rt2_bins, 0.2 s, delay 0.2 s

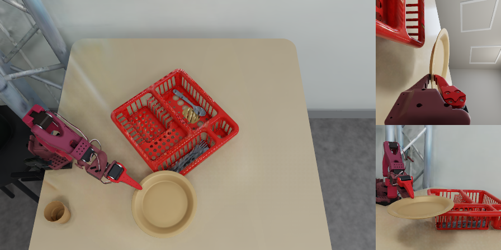R 235 -149 110, 82 -52 -25, 15 -22 96, 4. Camera 352 -380 912, 2 44 -90, 100 -6 -1

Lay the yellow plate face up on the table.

0 126 124 120 123 127 124 255
